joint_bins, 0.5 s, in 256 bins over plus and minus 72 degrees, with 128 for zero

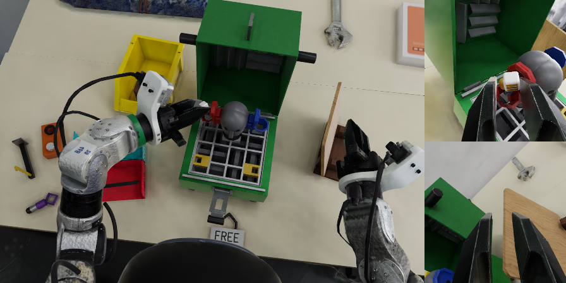R joints -9 -62 7 -37 102 -15 -38, 342 -209 190, 99 -2 -16, -13 -71 -69, 14. L joints -47 26 6 -8 -38 66 -25, 373 50 162, 61 -74 -28, -68 -67 31, 17. Camera 81 -3 683, 40 4 -92, 11 -99 0

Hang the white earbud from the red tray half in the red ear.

128 128 128 128 128 128 128 40 128 128 128 129 128 128 128 7
